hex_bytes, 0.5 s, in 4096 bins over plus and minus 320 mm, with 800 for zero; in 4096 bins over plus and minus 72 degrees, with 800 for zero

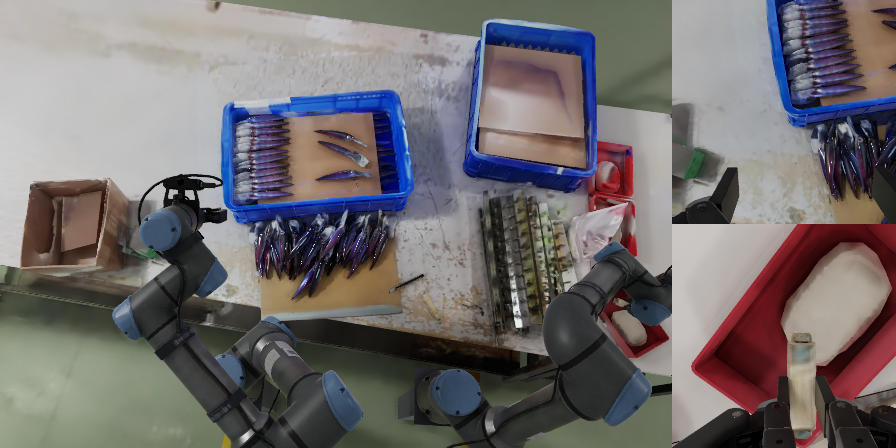R 883 1535 366, 0 100 0, -40 0 -92, 20. L -336 1179 517, 0 86 52, 100 2 -4, 88. Camera 1629, 0 93 38, 100 0 0

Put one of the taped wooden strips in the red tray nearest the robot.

7EC7BA8D08048044FDFFF800800800800800800000
